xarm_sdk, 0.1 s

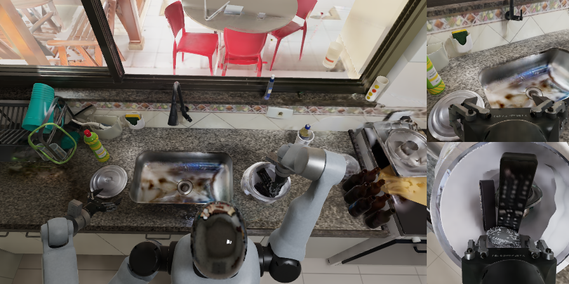R 356 -304 267, -16 -1 -99, 70 -70 -11, 56. L 301 461 373, 76 -30 -58, -38 -92 -3, 102. Camera -157 19 1479, 56 -1 -83, 1 -100 2
right.set_servo_cartesian([356.2, -303.7, 266.7, -173.9, 6.8, 45.7])
right.set_gripper_position(471)
left.set_servo_cartesian([300.6, 461.2, 373.3, -177.5, -54.7, -24.4])
left.set_gripper_position(850)

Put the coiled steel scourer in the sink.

right.set_servo_cartesian([357.6, -302.8, 279.9, -174.0, 6.7, 45.8])
right.set_gripper_position(135)
